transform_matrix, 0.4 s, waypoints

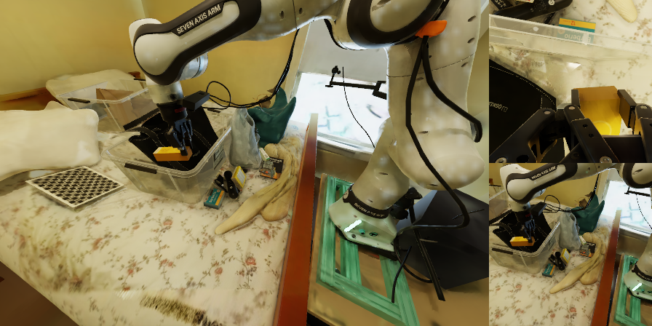R 627 155 271, -20 1 -98, -34 94 8, 42. Camera 260 490 596, 30 -72 -63, -90 -44 7
matrix: -0.918 -0.344 -0.198 0.627 -0.353 0.936 0.012 0.155 0.181 0.081 -0.980 0.271; gripper: 0.042

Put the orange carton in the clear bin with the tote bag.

matrix: -0.878 -0.321 -0.355 0.637 -0.356 0.934 0.037 0.161 0.320 0.159 -0.934 0.135; gripper: 0.003
